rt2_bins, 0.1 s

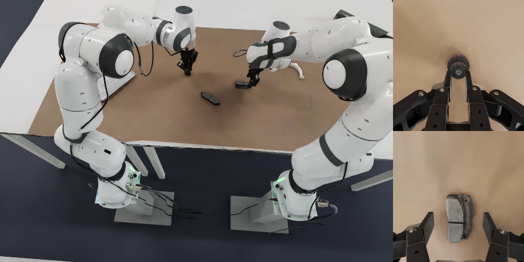R 499 -202 36, 0 16 -99, -100 -2 0, 66. L 550 118 42, -1 -3 -100, 78 -63 1, 21. Camera -285 29 969, 45 2 -89, 6 -100 1

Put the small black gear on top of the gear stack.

0 128 128 128 128 128 128 64 128 128 128 127 128 128 254
